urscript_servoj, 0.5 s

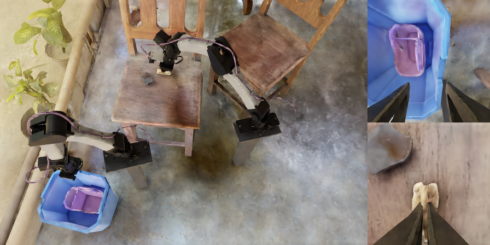R joints 39 142 119 -49 -8 -28, 412 57 34, 14 30 -94, 93 -38 2, 5. L joints 87 125 41 1 1 22, 17 593 -119, 3 11 -99, 91 -42 -2, 46. Camera -469 160 1166, 44 -11 -89, -23 -97 0
servoj([0.6791, 2.4843, 2.0833, -0.8586, -0.1449, -0.4821]) # right
rq_move(240) # right
servoj([1.5176, 2.1823, 0.7089, 0.0174, 0.0209, 0.3834]) # left
rq_move(124) # left

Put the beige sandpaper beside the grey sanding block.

servoj([0.6871, 2.5076, 2.0698, -0.8142, -0.1692, -0.4897]) # right
rq_move(249) # right
servoj([1.6207, 2.3103, 0.7526, 0.1012, 0.0487, 0.4590]) # left
rq_move(126) # left
